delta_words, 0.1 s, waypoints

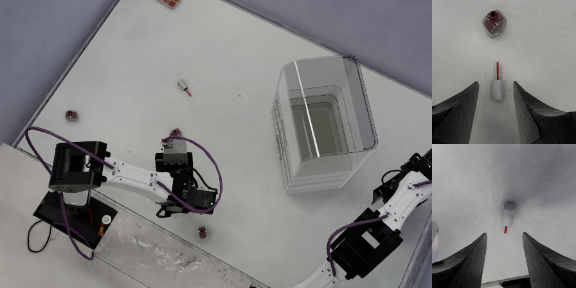R 440 1395 310, 2 100 0, 53 -1 -85, 41. L -109 1389 431, -3 53 85, 100 1 3, 42. Camera 1449, 0 94 33, 100 0 0

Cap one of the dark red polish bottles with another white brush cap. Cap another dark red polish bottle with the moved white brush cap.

R right 1 down 18 near 5 tipnear 2 cw 4 tipleft 4 open 1 L right 1 down 27 near 3 tipaway 0 close 1
